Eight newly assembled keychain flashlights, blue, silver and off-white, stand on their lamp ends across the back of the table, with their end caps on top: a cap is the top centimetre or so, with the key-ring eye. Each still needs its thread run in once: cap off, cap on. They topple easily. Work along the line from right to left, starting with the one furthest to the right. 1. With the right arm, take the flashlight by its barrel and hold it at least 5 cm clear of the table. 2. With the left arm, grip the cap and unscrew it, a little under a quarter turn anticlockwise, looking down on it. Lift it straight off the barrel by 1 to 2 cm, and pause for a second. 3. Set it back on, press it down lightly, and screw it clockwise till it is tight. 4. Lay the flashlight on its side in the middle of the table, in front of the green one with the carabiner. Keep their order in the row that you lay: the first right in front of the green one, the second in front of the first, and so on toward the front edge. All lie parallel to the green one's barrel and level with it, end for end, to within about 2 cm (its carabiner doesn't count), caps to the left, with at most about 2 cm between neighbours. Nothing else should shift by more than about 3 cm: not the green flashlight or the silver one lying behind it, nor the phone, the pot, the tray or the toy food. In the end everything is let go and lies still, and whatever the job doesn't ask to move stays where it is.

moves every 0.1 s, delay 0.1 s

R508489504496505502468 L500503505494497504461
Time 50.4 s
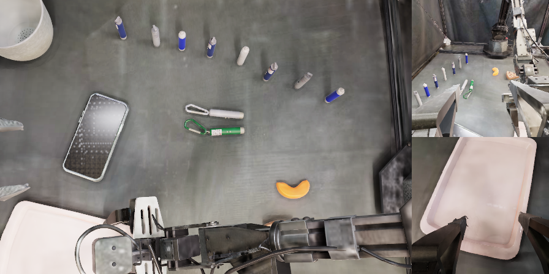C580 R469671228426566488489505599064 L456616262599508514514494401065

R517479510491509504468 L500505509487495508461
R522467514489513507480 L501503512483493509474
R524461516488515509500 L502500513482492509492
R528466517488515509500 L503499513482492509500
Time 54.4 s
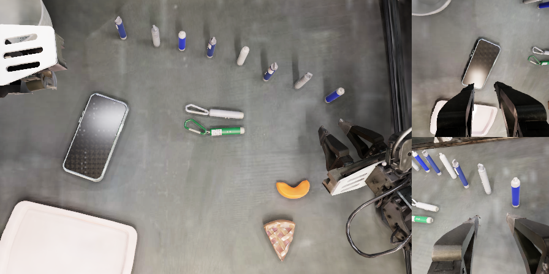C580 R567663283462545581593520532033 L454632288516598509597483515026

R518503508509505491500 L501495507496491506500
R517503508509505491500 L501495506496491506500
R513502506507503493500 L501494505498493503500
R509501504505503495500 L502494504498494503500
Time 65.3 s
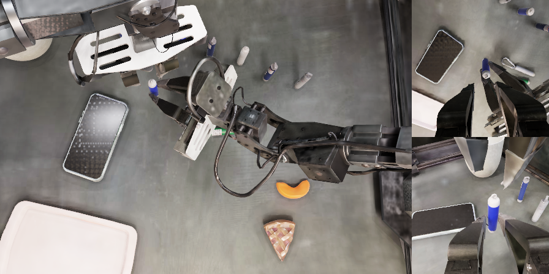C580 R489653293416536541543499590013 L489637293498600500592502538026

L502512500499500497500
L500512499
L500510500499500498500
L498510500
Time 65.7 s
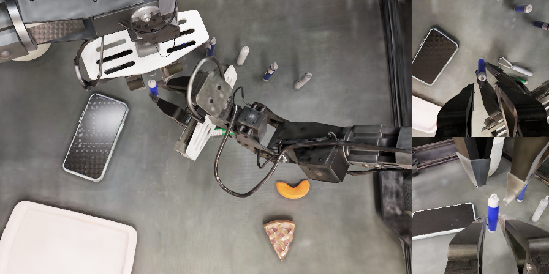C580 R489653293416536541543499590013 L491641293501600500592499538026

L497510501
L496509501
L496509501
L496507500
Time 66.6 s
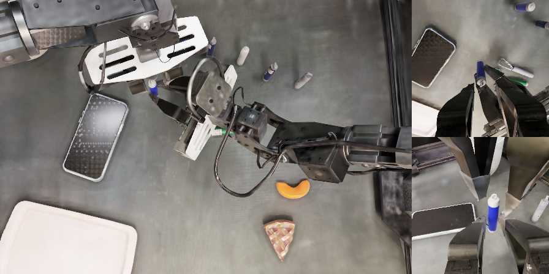C580 R489653293416536541543499590013 L491644292502600500592498538026

L497502501
L498501501
L499499501
L499499502
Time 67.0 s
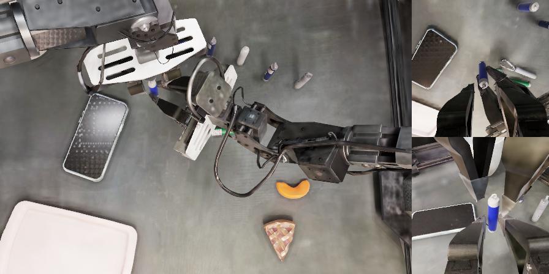C580 R489653293416536541543499590013 L490645292502600499592499538026

L500498501
hold
hold
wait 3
L500500500500500500474
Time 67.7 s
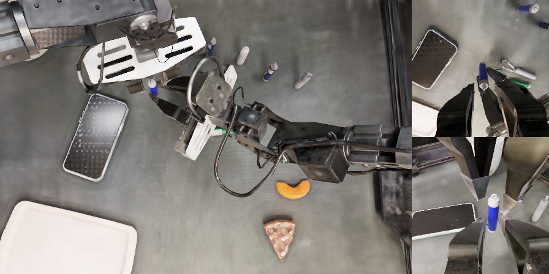C580 R489653293416536541543499590013 L490645293502600499592499538026

L500500500500500499474
L500500500500500500486
L500501500500500500489
L500500500499480500489
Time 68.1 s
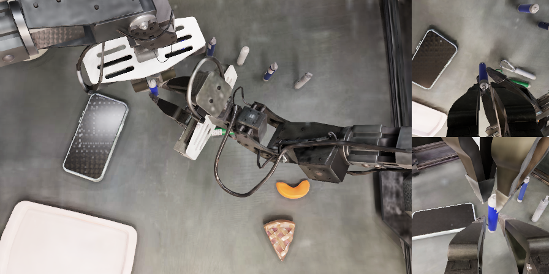C580 R489653293416536541543499590013 L490645293502600499592499538011

L500500501499460500489
L500500500498446500490
L500500500498440501490
L499500500497438501490
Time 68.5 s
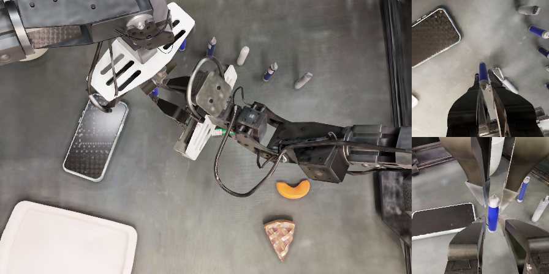C580 R489653293416536541543499590013 L490645293502600499561499579011

L499501499497438501490
L499501499498448501490
L499501499498458500490
L499499499499477500490
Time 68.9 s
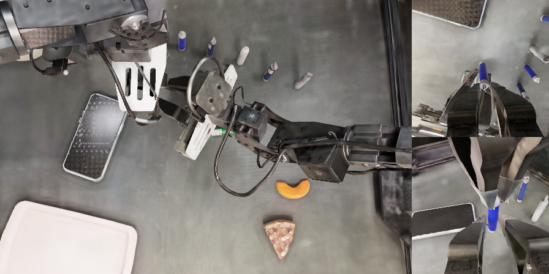C580 R489653293416536541543499590013 L491645293502600499499501600011

L499497499500491500490
L499492498
L499486498
L500488498
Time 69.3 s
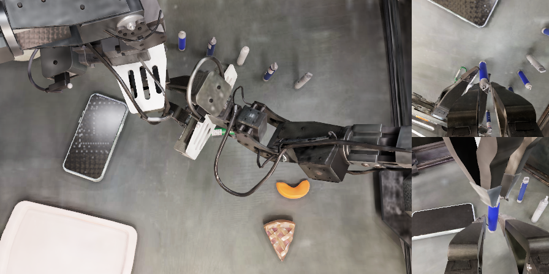C580 R489653293416536541543499590013 L490643293502600499479501598011

L501492499
L502496499
L502496499
L503496500
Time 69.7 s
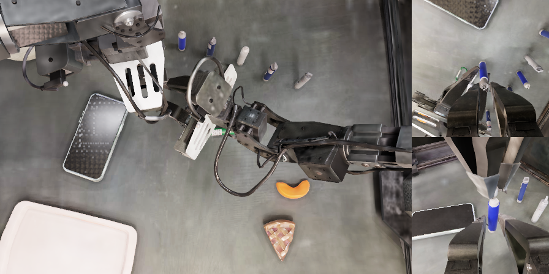C580 R489653293416536541543499590013 L490642293502600499479501598011

L502497499
L502498500
hold
hold
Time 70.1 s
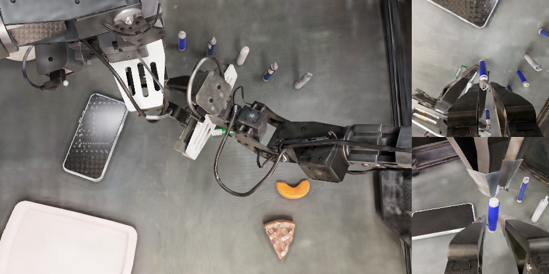C580 R489653293416536541543499590013 L490641293502600500479501598011

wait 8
L500505499
L499509498
L498509498
L497510498
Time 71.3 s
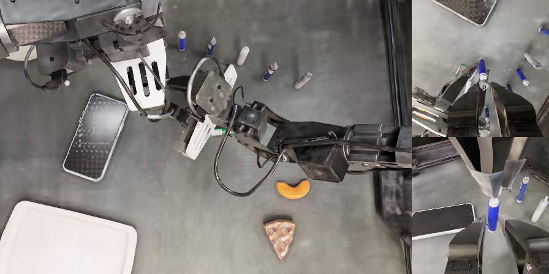C580 R489653293416535541543499590013 L491641293503600500479501598011

L497510498
L497511498
L497511498
L497512498
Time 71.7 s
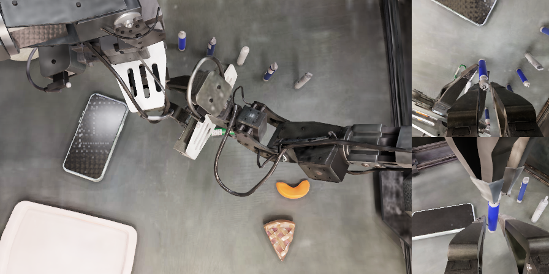C580 R489653293416535541543499590013 L491643293504600500479501598011

L498512498
L498511498
L498510498
L497510498
